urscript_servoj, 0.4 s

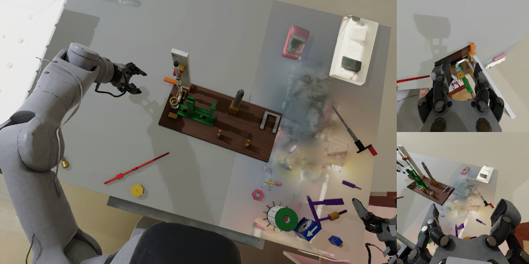R joints -92 -51 155 -122 0 -28 79, 353 -448 320, 89 37 -26, 38 -92 2, 121. L joints -40 -64 88 -65 -137 24 -47, 562 307 124, 28 -46 -84, 88 -23 42, 50. Camera 242 4 1031, 21 6 -98, 26 -97 0
servoj([-1.6112, -0.8843, 2.7028, -2.1264, -0.0004, -0.4867, 1.3859]) # right
rq_move(0) # right
servoj([-0.6990, -1.1234, 1.5359, -1.1362, -2.3927, 0.4247, -0.8120]) # left
rq_move(149) # left

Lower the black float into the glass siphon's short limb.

servoj([-0.8420, -1.1497, 1.5654, -1.3596, -2.2770, 0.2707, -0.5357]) # left
rq_move(150) # left
